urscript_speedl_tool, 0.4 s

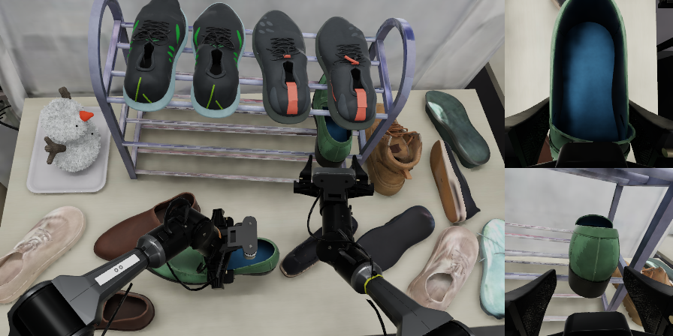R 245 807 416, 11 22 97, 98 -17 -7, 87. L 29 914 232, 35 94 1, 2 0 -100, 84. Camera 1046, 8 90 44, 100 -9 0

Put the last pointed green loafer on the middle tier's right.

speedl(in_tool([0.006, 0.000, -0.034, 0.00, 0.00, 0.00]), a=5) # right
rq_move(30) # right
speedl(in_tool([0.000, 0.000, 0.000, 0.00, 0.00, 0.00]), a=5) # left
rq_move(146) # left
